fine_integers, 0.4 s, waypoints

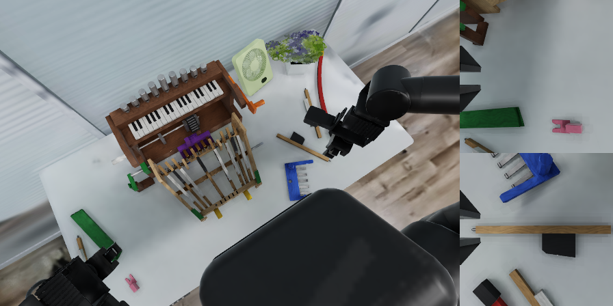R 213 -382 78, -2 0 -100, 50 -87 -1, 21. L 285 310 152, 32 -12 -94, -15 97 -17, 15. Camera 163 28 848, 26 -16 -95, -52 -85 0
21253,-38234,7783,-30310,-8132,231,2116,28486,31043,15243,-2469,28095,-2122,1483

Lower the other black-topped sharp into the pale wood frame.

21647,-38066,1585,-30295,-8026,-74,2032,28511,31056,15239,-2460,28083,-2115,1394
